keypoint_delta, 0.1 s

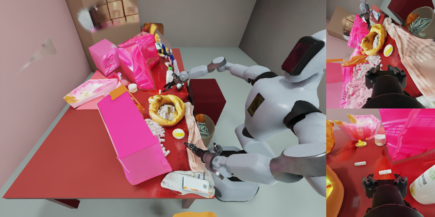R 1 896 1225, -73 68 13, 17 0 98, 89. L 160 808 471, -46 53 71, 59 78 -20, 29. Camera 948, 0 70 72, 100 0 0

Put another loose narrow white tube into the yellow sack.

R499505506499500495501500504 L500500500503504499497497500
